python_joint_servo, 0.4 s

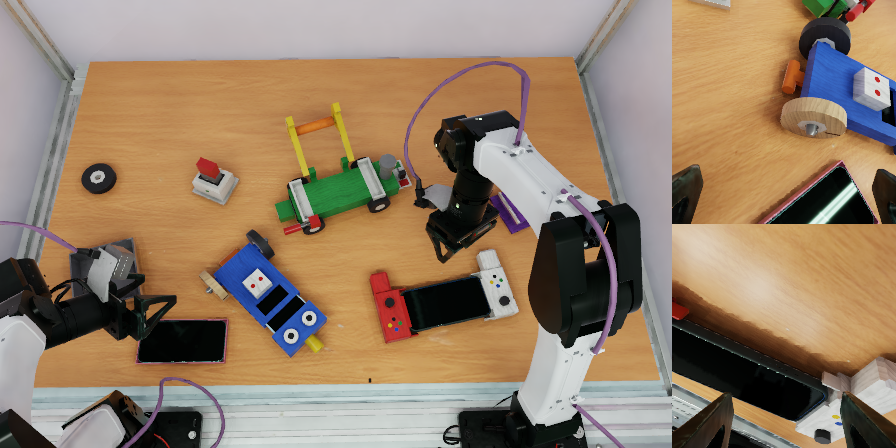R joints 13 117 91 -83 -6 -23, 294 -215 78, -34 2 -94, 56 -80 -22, 55. L joints 32 67 30 -46 52 52, 217 289 96, 49 -63 -60, -51 -77 39, 88. Camera 0 -3 863, 40 -1 -92, -1 -100 1
right.servo_j([0.231, 2.040, 1.587, -1.448, -0.105, -0.408])
right.gripper.move(0.055)
left.servo_j([0.562, 1.178, 0.529, -0.795, 0.915, 0.907])
left.gripper.move(0.088)

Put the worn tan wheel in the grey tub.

right.servo_j([0.324, 2.008, 1.572, -1.364, -0.235, -0.580])
right.gripper.move(0.056)
left.servo_j([0.551, 1.183, 0.538, -0.840, 0.956, 0.953])
